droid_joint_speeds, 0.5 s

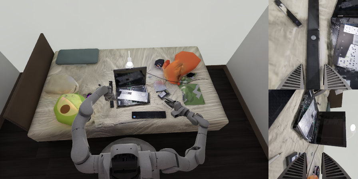R joints -53 -48 18 -70 -52 62 11, 579 -373 156, 77 55 -34, 27 20 94, 39. L joints -34 17 115 -45 -144 39 36, 684 155 21, 31 2 -95, 8 -100 1, 53. Camera -137 -35 1422, 56 -3 -83, -5 -100 0

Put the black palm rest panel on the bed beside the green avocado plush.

[0.00, 0.00, 0.00, 0.00, 0.00, 0.00, 0.00, 0.67, -0.21, 0.28, -0.03, -0.62, -0.05, -0.05, 0.19, 0.54]
